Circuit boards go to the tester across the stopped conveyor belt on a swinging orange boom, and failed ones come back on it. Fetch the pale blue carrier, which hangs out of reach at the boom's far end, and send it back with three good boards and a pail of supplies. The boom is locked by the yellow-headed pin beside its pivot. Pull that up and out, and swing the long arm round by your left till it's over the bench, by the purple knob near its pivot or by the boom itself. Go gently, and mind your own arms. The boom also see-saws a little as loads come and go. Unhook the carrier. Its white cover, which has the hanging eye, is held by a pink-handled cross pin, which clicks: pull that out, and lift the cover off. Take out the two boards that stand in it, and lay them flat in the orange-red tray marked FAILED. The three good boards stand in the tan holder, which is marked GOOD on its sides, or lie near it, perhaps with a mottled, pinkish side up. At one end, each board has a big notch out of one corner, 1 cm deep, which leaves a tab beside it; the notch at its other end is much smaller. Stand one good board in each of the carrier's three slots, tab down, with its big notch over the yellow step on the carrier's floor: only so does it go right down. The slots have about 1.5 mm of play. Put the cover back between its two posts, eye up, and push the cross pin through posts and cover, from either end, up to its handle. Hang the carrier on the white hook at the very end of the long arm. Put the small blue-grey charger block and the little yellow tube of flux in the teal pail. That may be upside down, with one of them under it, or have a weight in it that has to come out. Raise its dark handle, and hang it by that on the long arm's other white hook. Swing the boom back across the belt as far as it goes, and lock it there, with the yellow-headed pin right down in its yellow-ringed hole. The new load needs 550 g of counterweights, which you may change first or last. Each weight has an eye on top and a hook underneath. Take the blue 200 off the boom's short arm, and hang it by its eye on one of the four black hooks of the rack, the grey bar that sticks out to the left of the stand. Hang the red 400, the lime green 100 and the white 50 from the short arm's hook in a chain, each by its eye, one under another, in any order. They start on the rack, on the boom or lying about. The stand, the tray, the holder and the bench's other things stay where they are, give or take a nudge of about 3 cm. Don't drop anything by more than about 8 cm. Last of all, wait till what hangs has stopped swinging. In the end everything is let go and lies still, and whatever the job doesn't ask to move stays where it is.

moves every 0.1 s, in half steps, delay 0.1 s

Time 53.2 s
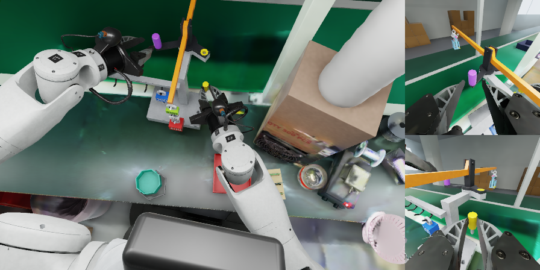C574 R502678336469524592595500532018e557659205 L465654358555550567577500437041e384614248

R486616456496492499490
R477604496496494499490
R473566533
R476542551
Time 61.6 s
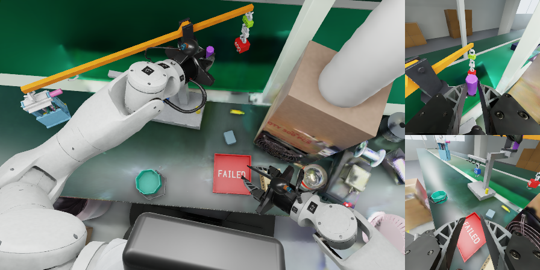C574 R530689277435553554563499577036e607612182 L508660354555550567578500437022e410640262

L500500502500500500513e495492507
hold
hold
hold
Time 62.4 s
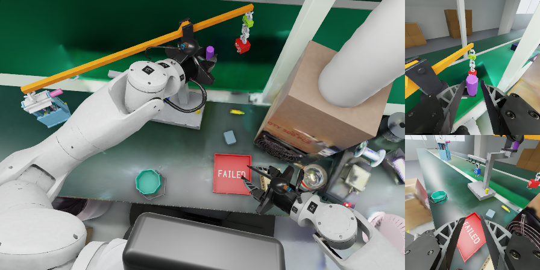C574 R530689277435553554563499577036e607611182 L508660355555550567578500437036e409639263

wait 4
R509504484 L489490486
R517506469 L479480473
R534512437500500502500 L478492453499514516516
R544516415 L481512438500526535516
R553526398 L501540445504544550508
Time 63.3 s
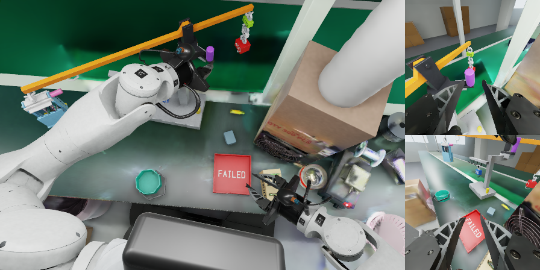C574 R535689269433550555563499578036e607604179 L504659347555555563573506432046e404635263

R555524395498502500500e448470409 L522566454504556558500e495432576
R552520410e438486409 L525574465502560559500e514426591
R545516431 L527566469503566554500
R531508454500502500500 L528564473503570550500
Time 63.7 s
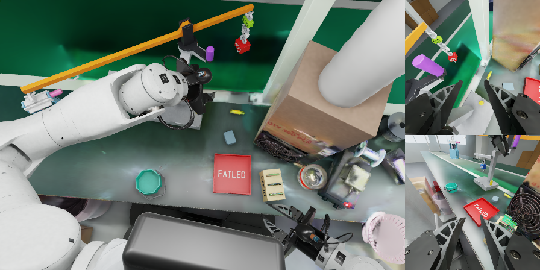C574 R544693250433550555563499578036e600597166 L508674336551576540532527409051e404623275

R521508466e461508462 L533566470502574546500
R511504484e456520459 L533566470499576541500
R509500503 L533570468496578535500
R505500507 L533570470493578530500
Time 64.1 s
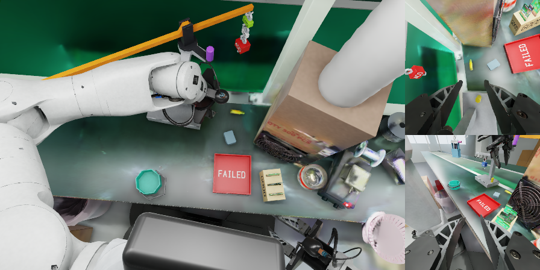C574 R548694243433550555564500577036e593598159 L514690327539591513470526408051e417612291

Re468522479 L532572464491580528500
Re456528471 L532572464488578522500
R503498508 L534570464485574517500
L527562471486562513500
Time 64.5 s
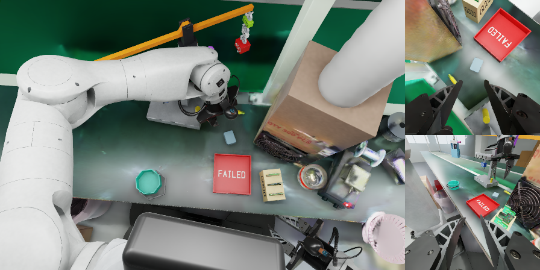C574 R548694244433550555564500577036e589600156 L519703320525596489425511435051e436610299

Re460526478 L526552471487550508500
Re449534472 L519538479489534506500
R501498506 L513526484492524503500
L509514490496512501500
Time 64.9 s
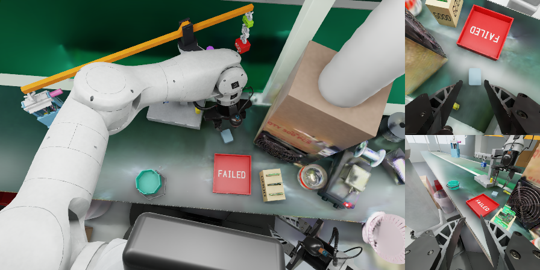C574 R548694244434550555564500577036e584603153 L524714315510595472405501469051e456614298

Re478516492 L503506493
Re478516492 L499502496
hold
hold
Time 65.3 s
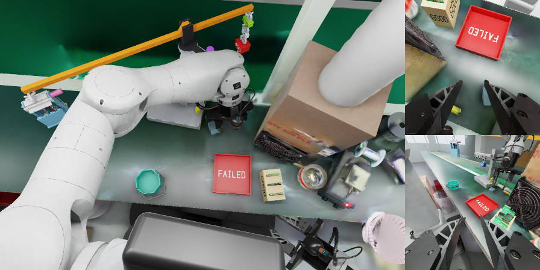C574 R548694244434550555564500577036e582604152 L524715314510595470404501471051e459615298

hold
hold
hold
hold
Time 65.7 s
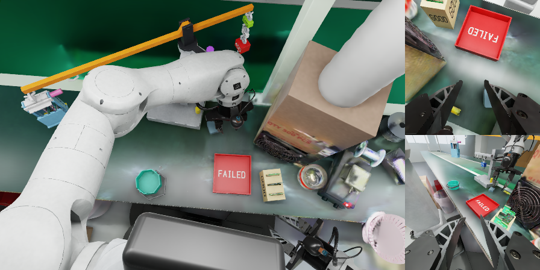C574 R548694244434550555564500577036e582605152 L524715314509595470404501472051e459615298

hold
L483500509507500503500
L467500518513500504500
L447498531517498505500
L434496540521498506500
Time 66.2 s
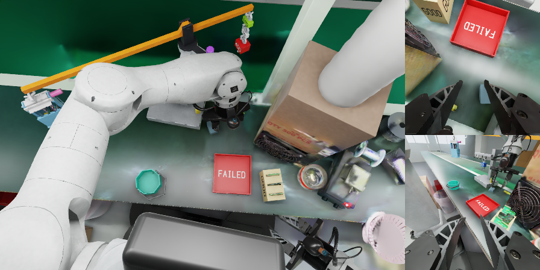C574 R548694244434550555564500577036e581605152 L520716316507597476404500472051e455614299

L445496532517500505500
L463496521511500502500
L484496511
L493498507
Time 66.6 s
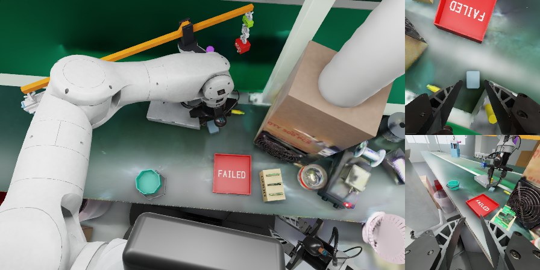C574 R548694244434550555564500577036e581605152 L511715320504599486404500472051e447611300

L499498504
hold
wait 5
L502514502
L502526502
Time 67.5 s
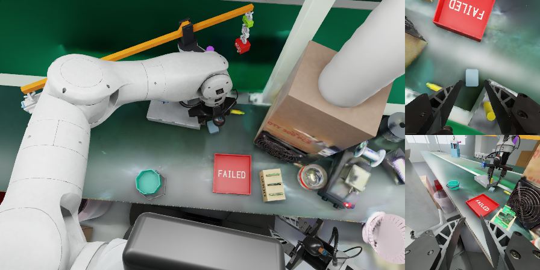C574 R548694244434550555564500577036e581605152 L510715322504599487404500471051e446611300

L501538496
L503544493
L503538491
L502528489
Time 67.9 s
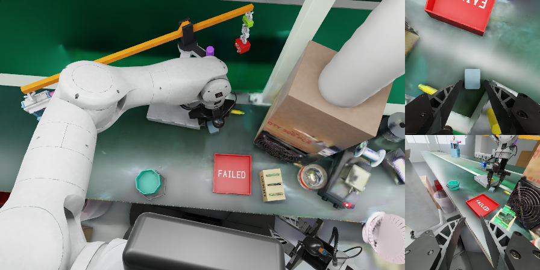C574 R548694244434550555564500577036e581605152 L510721322504599487404501471051e449614299

L503514493500500500460
L503506495500500500460
L504502497500500500463
L504502497500500500468
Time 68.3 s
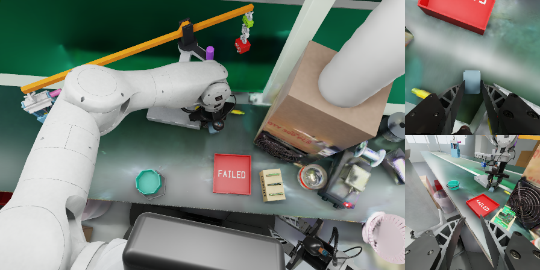C574 R548694244434550555564500577036e581605152 L510725321504599487404500471033e450616298

L504502497500502500468
L504500497500502500468
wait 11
L502480498
L502460498
L484430489500506500490
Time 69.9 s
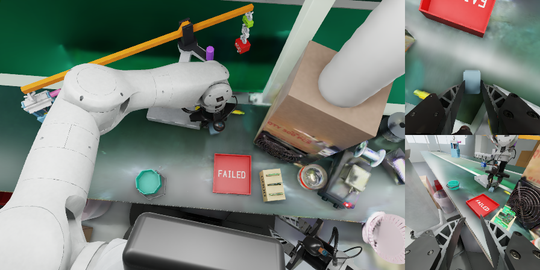C574 R548694244434550555564500577036e581605152 L511723320504599487404500472033e448614299

L466410479500512500490
L435422452502524500490
L409442430502534500490
L392468413500540500490
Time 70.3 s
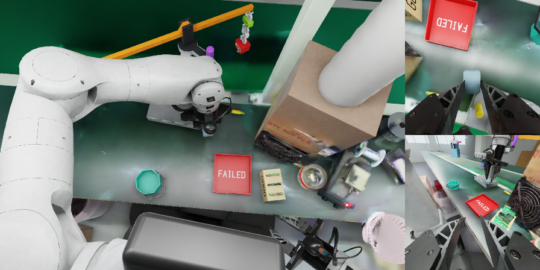C574 R548694244434550555564500577036e581605152 L502708312502599487401500486033e435605300

L392480413500540500490e390482464
L391492409500540500490e397492455
L392500405500540500490
L395510406498538500490
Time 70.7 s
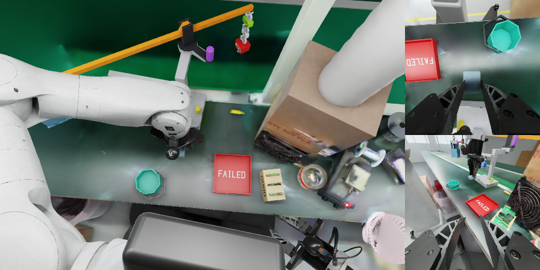C574 R548694244434550555564500577036e581605152 L481705294498599488402500518033e415600293

L402516413498536500490
L417524429498528502490
L433528438496522503490
L454522457496516501490e468512465
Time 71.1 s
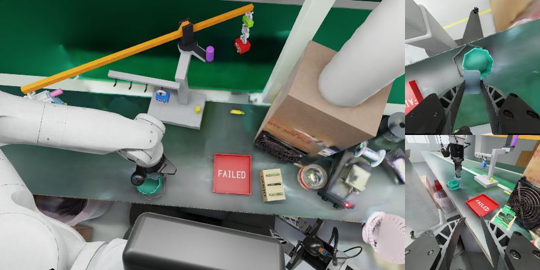C574 R548694244434550555564500577036e581605152 L464709279495599489408500540033e402599285

L466514469498510500490e475512472
L483506485
L492502491
hold
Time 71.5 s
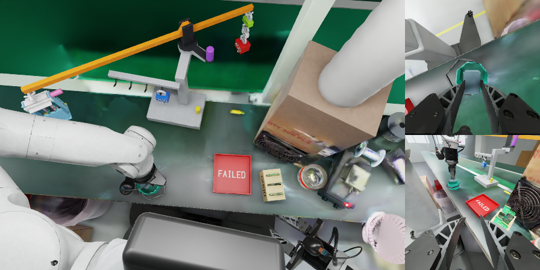C574 R548694244434550555564500577036e581605152 L457712273494599488412500548033e397601280

hold
L500516500
L500530500
L498540498
L497546496
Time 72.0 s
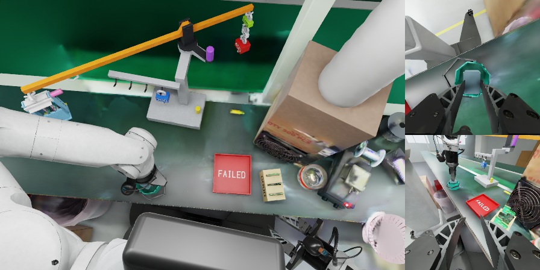C574 R548694244434550555564500577036e581605152 L458715273494599488412501548033e398602281

L497542496
L497534496
L500518498500500502514
L500506500500500502509
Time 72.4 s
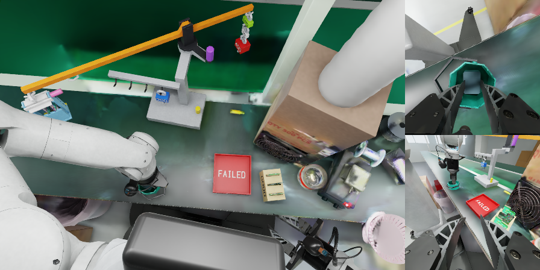C574 R548694244434550555564500577036e581605152 L457723273494599488412500548034e401606283

L500502500500500500507
hold
hold
hold
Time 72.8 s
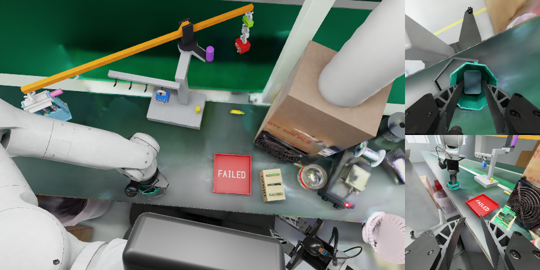C574 R548694244434550555564500577036e581605152 L458724273494599488412500548042e402606283

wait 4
L500478500
L500454500
L528440524504482499485
L552436546508462499485
L588464574513442496491
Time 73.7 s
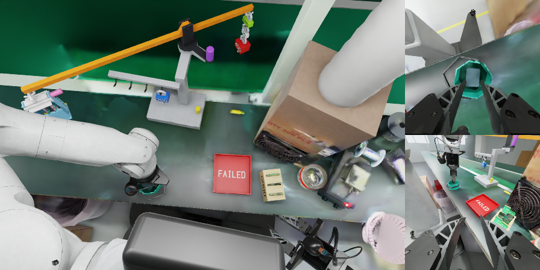C574 R548694244434550555564500577036e581605152 L458717273493599488409499542036e400604282

L611492591515426493500
L617504594513422494500e565550534
L617506590511420492500e567558525
L620508583508420488500
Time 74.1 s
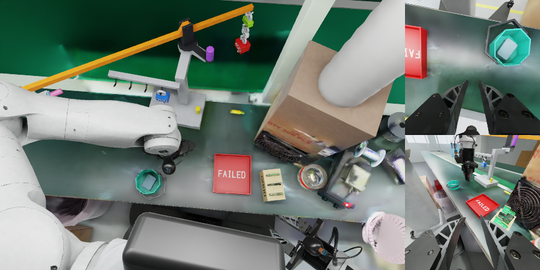C574 R548694244434550555564500577036e581605152 L477712292500600497400500491027e409608288

L620508583506420489500
L622506585506420487500
L622504585505422483500
L617506581503424481500
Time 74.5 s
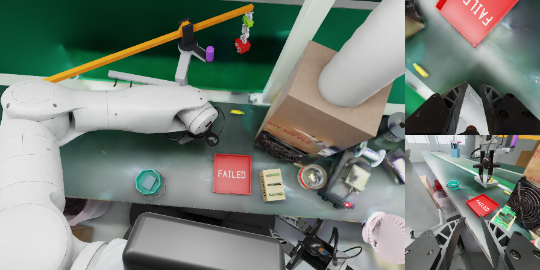C574 R548694244434550555564500577036e581605152 L503714313508599508430511430027e426620292

L615506580503424481500
L600506564501436484500
L587506548497448484500
L561504534498462488500e563534479
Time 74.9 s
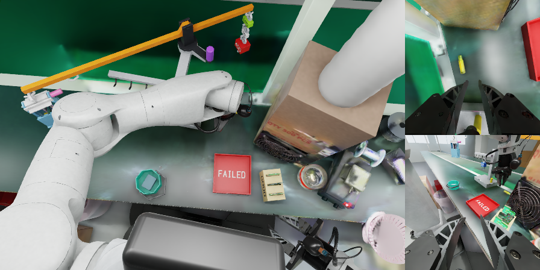C574 R548694244434550555564500577036e581605152 L523715330514598516475519405027e443629290

L544502521499476492500e548526482
L525502504499488496500
L512500498
L506500497
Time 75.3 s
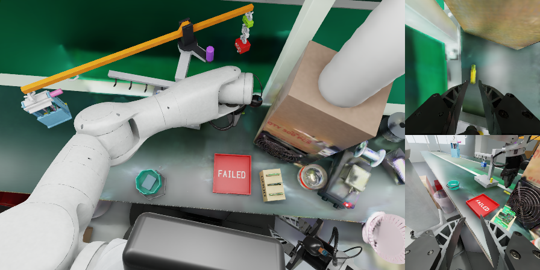C574 R548694244434550555564500577036e581605152 L530715334515597518492519402027e451634287

L504498499
L504498499
L504498501
L504498499
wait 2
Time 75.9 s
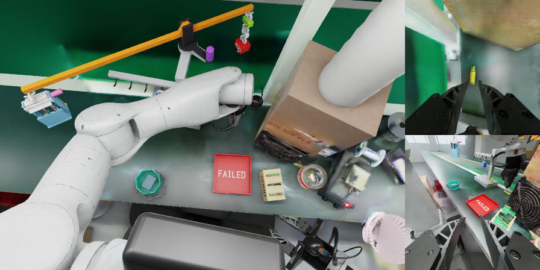C574 R548694244434550555564500577036e581605152 L531715334515597518492520402027e452634287

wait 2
L502512502500504500500
L507526503500508500500
L507538503498508500500
L507542503
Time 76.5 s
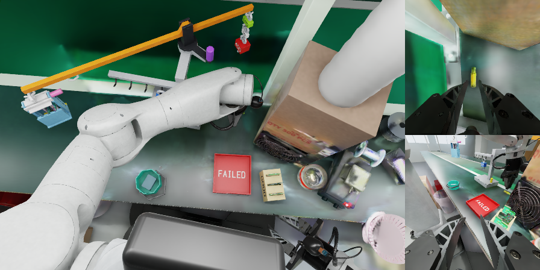C574 R548694244434550555564500577036e581605152 L531717335516597518489520403027e453634287

L505536503
L504528499
L502514498500502500474
L502504498500500500474
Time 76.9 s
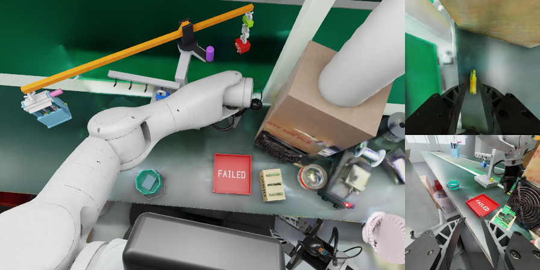C574 R548694244434550555564500577036e581605152 L533724336517597517487519403020e457635286

L500502500500500500487
L500502498500500500489
L500502498500500500489
L500500498500500500489
L498500500
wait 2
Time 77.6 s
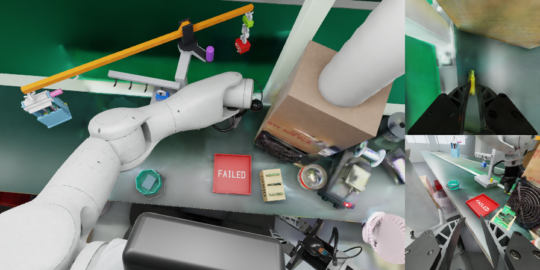C574 R548694244434550555564500577036e581605152 L533725335517597517487520403013e457635286

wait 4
L500482500
L500462500
L486432490500514502490
L470414477499526504490
L432430457501550508490
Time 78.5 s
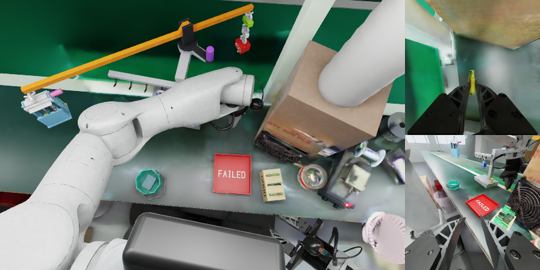C574 R548694244434550555564500577036e581605152 L531715332517598514480517404013e451632288

L406452437502570512490
L386474426500576512490
L390478426499578508490
L387486422497578509490
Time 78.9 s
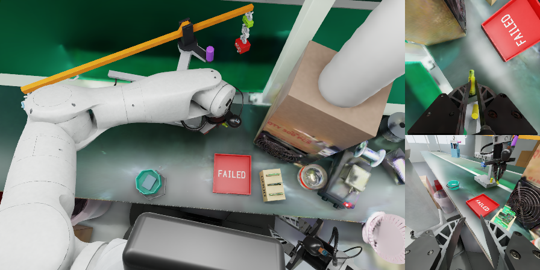C574 R548694244434550555564500577036e581605152 L514707318516599505434515426013e430622292

L389492422497578507490
L389496422496578503490e408468463
L389498418496576501490e411470454
L390506413496574499490
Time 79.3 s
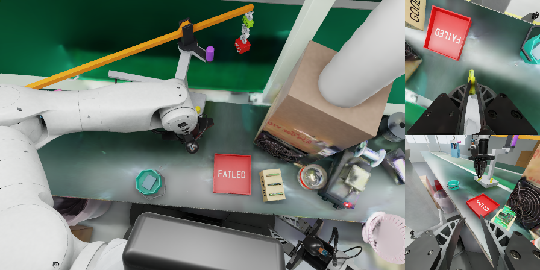C574 R548694244434550555564500577036e581605152 L492705301513599494403511477013e411614287

L390510413494576499490
L395514421493572497490
L402520423493568495490
L416522433493556495490
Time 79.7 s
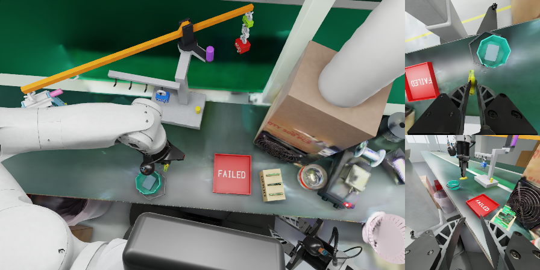C574 R548694244434550555564500577036e581605152 L471707283510598484406514532013e397608277

L431524443493546495490
L453518461495530497490
L467512471496520499490
L485506484498510498490
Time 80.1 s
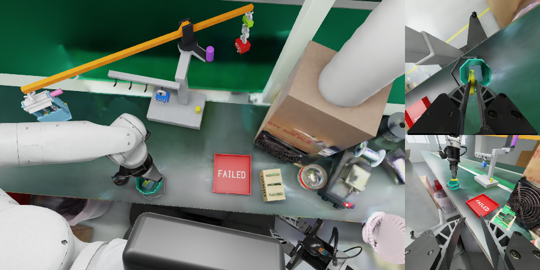C574 R548694244434550555564500577036e581605152 L459711274507597478421519558013e391605270

L495502493
hold
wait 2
L502516500
L502532500
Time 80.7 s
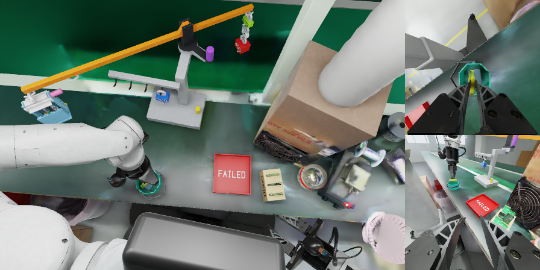C574 R548694244434550555564500577036e581605152 L457712272507597477423520560013e390605269

L500536498
L499534496
L502520498500500500514
L502506498500500500509
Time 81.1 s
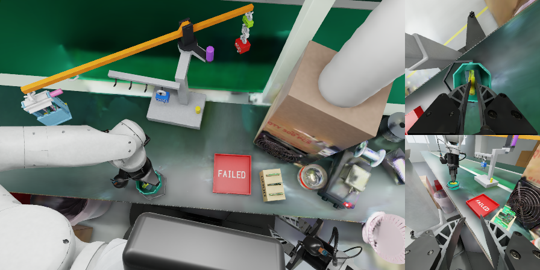C574 R548694244434550555564500577036e581605152 L457719272507597477422520560014e392607270

L502500500500500500506
hold
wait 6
R493498515 L500480500
R483496531 L498458500
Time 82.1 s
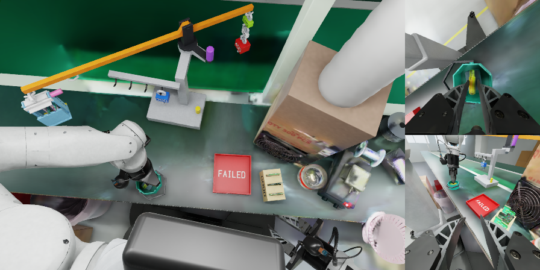C574 R548694244434550555564500577036e581605152 L457719272507597477422520560022e392608271

R466488563 L458446513494470501521
R456484585500498498500e502558522 L419442524490442500521
R446480599e508568533 L382442536489418504512
R443476605502500500500 L371442538487406504500
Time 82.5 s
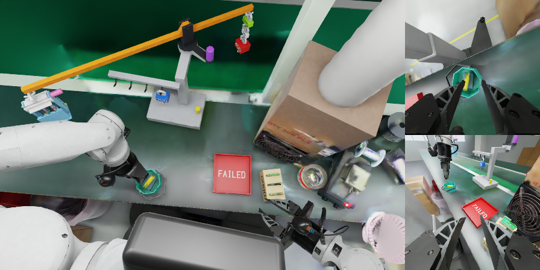C574 R541693257434553554564501577036e583613156 L448708273514595473409524535041e384598260

R452480587 L376428546490402510500
R460482572 L390410547490400512500
R472490551 L406394546491404506500
R480490536502498498500 L409388540492406499500
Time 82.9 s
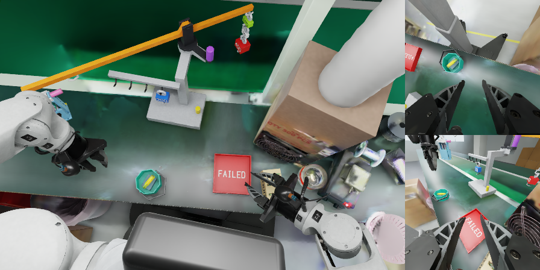C574 R532690273434553554564501577036e585625164 L426691281528593477408518464042e378585239

R491496518 L410396530493412485500e509434413
R497496507 L408404520496416474500e516430426
L402418507493422469500
L407422502494426463500
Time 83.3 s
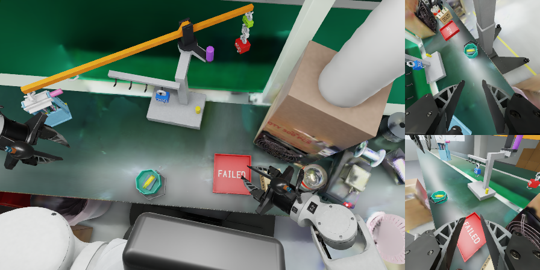C574 R530689277435553554563500577036e586627167 L410670287551586496451526417042e379573223

L412428517491426461500
L414434531487426462500
L433450568480432467500
L447464596473438470500
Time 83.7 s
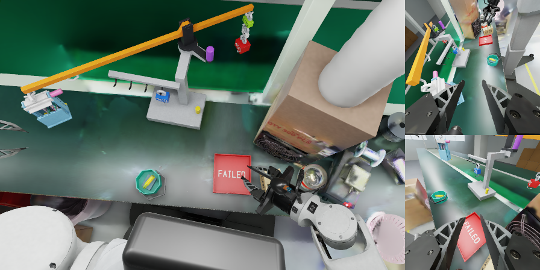C574 R530689277435553554563500577036e586627167 L394654293569568524510524403042e381568220

L477478601478458475500
L487490588481472485500
L495492564486482490500
L498494545491488493500
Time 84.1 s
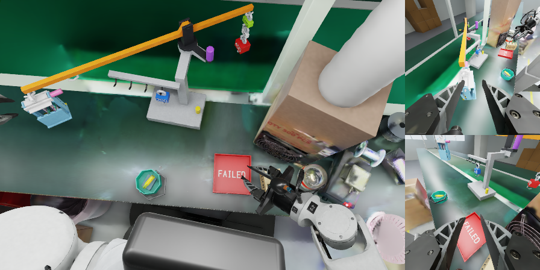C574 R530689277435553554563499577036e586627167 L388650310570562534540505409042e379572229

L498498523495494497500
L499498508
hold
hold
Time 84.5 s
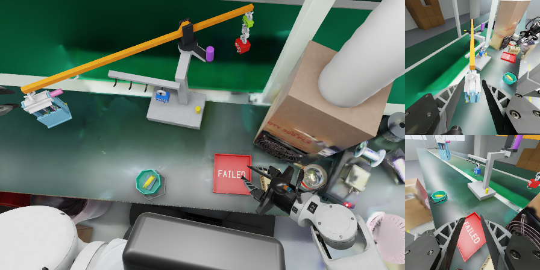C574 R530689277435553554563499577036e586627167 L388650316570562535545500411042e378575232

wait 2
L509508505
L520518509
L530526511
L535530512
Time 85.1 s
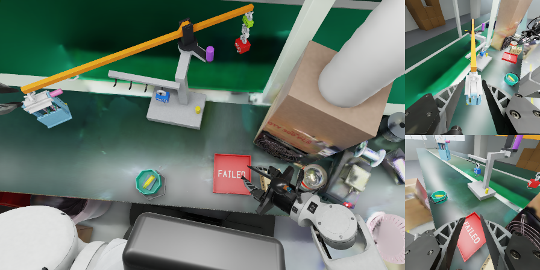C574 R530689277435553554563499577036e586627167 L390651317570561536545501411042e378575232

L528526509
L521520506
L511512502500500500460
L504506499500500500460
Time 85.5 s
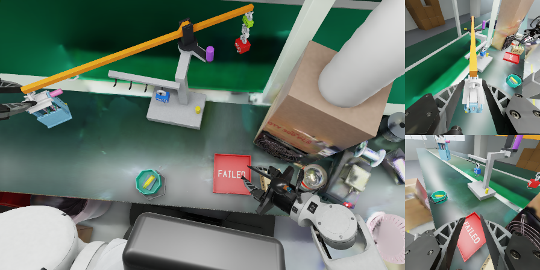C574 R530689277435553554563499577036e586627167 L395655320570561536545500411035e378576234

L500502498500500500473
L500502498500500500475
L500502498498500500475
L500502498498500500475
hold
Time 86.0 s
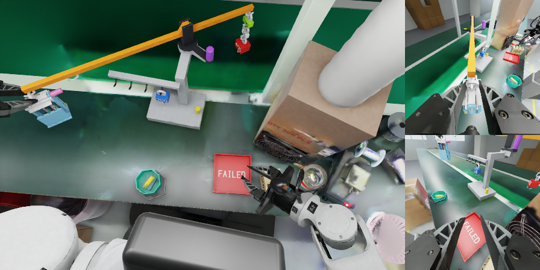C574 R530689277435553554563499577037e586627167 L396656320570561536545500411027e378577234

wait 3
L498494498
L498486498
L487484494
L476484492
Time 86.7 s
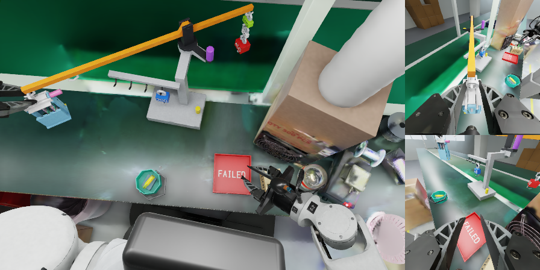C574 R530689277435553554563499577037e586627167 L395655319571562535545499411027e378576234

L459490487
L450496480
L482512465502504502490
L522526452502510500490
